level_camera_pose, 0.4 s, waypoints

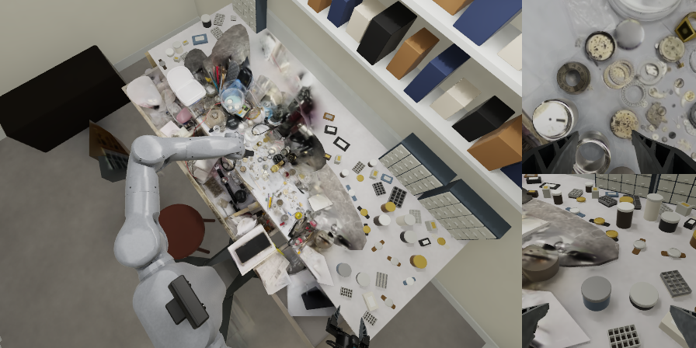R 325 983 -242, 42 54 73, 88 -4 -48, 82. L -101 1126 422, 1 98 21, 100 0 -9, 36. Camera 1187, 0 96 28, 100 0 0
R581746190542554573588496452082 L475782356501598521600500491036

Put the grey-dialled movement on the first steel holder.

L501784347498598522600500508036
